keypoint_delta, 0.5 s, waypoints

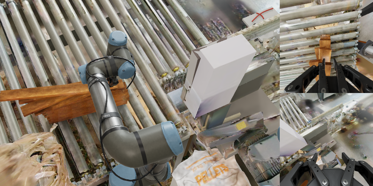R 651 1225 663, 9 87 48, 99 -1 -16, 87. L -142 1388 848, -16 98 -9, 32 -3 -95, 32. Camera 1640, 0 87 49, 100 0 0

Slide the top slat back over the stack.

L491459499538502460510504562
